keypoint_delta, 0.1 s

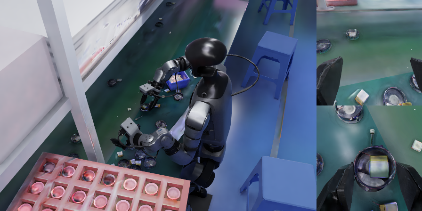R -61 1002 1011, -45 76 -46, -71 1 70, 49. L -159 916 770, -76 32 57, 58 -8 81, 80. Camera 1047, 0 70 71, 100 0 0

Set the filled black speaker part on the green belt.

R472500479457501542524501485 L500500500
